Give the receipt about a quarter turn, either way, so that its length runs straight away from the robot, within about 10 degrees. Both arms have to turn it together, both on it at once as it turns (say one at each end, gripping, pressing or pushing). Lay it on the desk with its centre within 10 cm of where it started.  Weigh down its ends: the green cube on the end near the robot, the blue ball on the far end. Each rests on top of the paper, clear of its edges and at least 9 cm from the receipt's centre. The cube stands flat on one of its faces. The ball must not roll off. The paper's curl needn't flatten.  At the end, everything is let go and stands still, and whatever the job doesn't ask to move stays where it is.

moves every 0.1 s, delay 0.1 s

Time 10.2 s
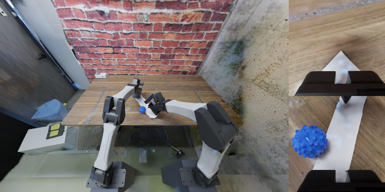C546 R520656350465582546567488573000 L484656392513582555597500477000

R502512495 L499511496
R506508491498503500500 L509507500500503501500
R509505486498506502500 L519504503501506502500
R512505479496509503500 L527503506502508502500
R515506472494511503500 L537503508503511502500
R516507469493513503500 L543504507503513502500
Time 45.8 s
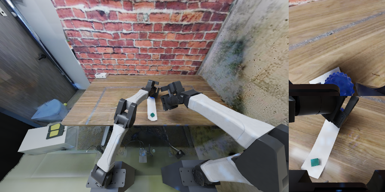C546 R540626340481582554594499534041 L521650399534561572590500457074

L499503499
L499502499
hold
hold
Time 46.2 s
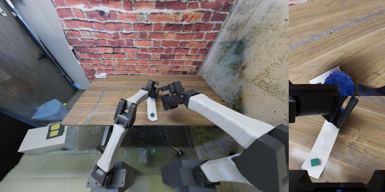C546 R540626340481582554594499534041 L521650399534562571590500456074

hold
L500500500500499499473
L500501500500499499473
L500500500500499500487
L500501499
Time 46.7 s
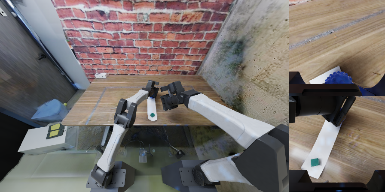C546 R540626340481582554594499534041 L521650399534562571590500457052

L500500499500500500495
L500501499500500500495
L500492500501500499505
L500484500502500498500
L500477501503500498500
L501471501504500498500
L501470501504500497500
L501471502504500497500
L501471501504500498500
L501471501504500498500
L501471502504500497500
L501471502504500497500
L501472501504500498500
L501476501504500498500
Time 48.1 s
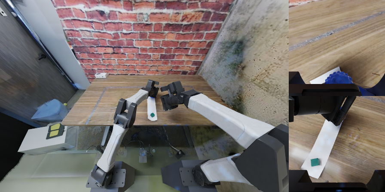C546 R540626340481582554594499534041 L521648399534560572590500457052

L500485501
hold
L500508499
L499511499
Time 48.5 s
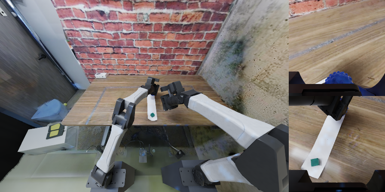C546 R540626340481582554594499534041 L522641400536557574590500457052

L500509499
L500506500
L500505501
L500505501
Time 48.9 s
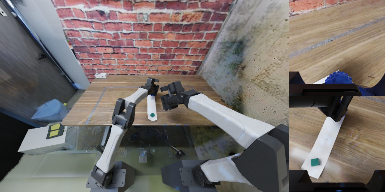C546 R540626340481582554594499534041 L521642400535557574590500457052

L500505500
L500505500
L500505500
L500505500
L500505500
L500505500
L500505500
L500505500
L500504500
L493506500
L487507501
L484510500498500502500
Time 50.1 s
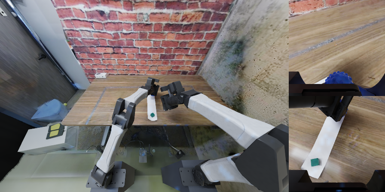C546 R540626340481582554594499534041 L521643400535557574590500457052

L483506501498501502500
L485503503
L488507501499501502500
L493508499
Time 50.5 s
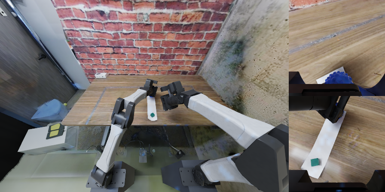C546 R540626340481582554594499534041 L518647400534559573591500457052

L497506499499502501500
L497508499
L497509499498502502500
L496509500
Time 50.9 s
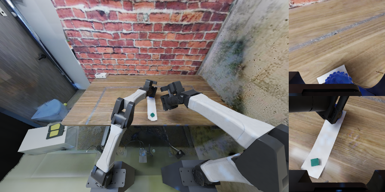C546 R540626340481582554594499534041 L517648399534560572590500457052

L497507500
L497504501
L497500501
L497500501
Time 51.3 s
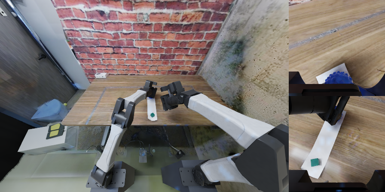C546 R540626340481582554594499534041 L517650399534561571590500457052

L497500501
L497499502
L498499502
L498499502
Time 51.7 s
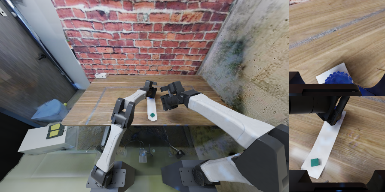C546 R540626340481582554594499534041 L517651399534562571590501456052

L498499502
L498499502
L498499502
L499499502
L499499502
hold
